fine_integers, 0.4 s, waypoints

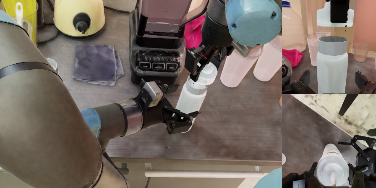R 509 -231 233, 0 0 -100, -56 83 -1, 59. L 502 -213 127, 47 -84 -26, -87 -49 -1, 87. Camera -3 0 801, 61 -11 -79, -3 -99 12
50931,-23078,23307,-9147,30045,-83,5932,50152,-21344,12737,18063,-10658,13935,8748

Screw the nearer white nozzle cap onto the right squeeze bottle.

50958,-22806,22825,-9147,30062,-32,1981,50660,-22165,12463,18067,-10629,13943,8751
